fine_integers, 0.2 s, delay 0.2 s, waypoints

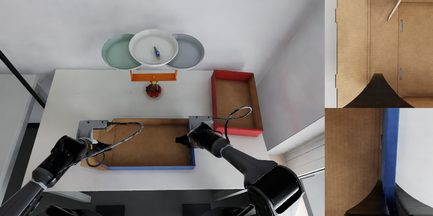R 283 -145 36, 19 1 -98, 2 -100 -1, 9. L 232 221 111, 33 0 -94, 4 -100 2, 0. Camera -3 1 850, 48 -3 -87, 1 -100 3
28289,-14517,3564,-31183,-349,-3021,867,23239,22100,11122,30864,632,5208,0

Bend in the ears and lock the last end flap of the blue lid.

28041,-14687,2945,-31283,-216,-2758,0,16636,22467,9979,31100,351,4829,0
